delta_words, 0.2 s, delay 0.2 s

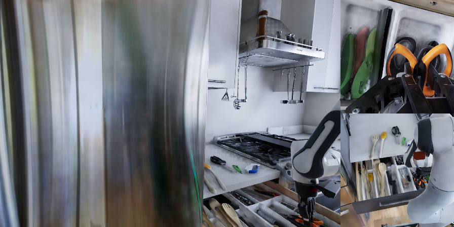R 593 514 644, 5 99 -16, -81 -5 -58, 26. Camera 427, 0 10 99, 100 -2 0

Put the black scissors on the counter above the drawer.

R left 9 up 113 away 22 tipaway 6 cw 5 tipleft 1 close 26
